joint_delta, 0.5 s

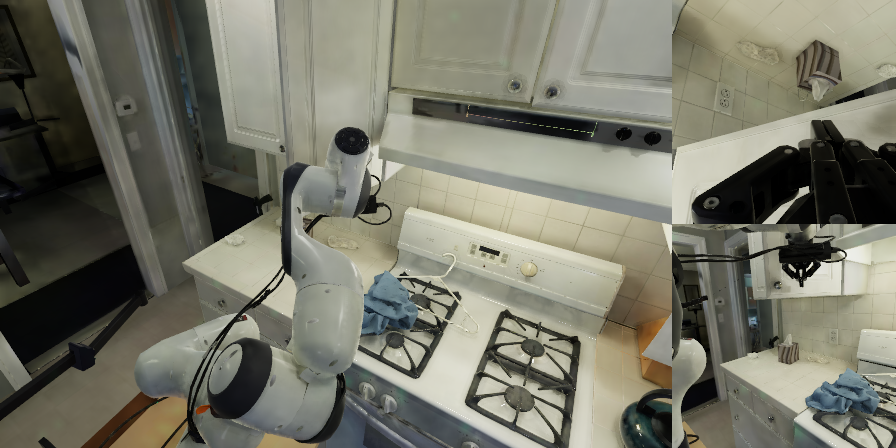R joints 61 -71 -50 -129 -39 118 -14, 487 -76 503, 57 41 -71, -59 81 -1, 0. Camera -342 -504 980, 76 39 -52, 46 -89 0

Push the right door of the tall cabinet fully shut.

R508492495494505501488499
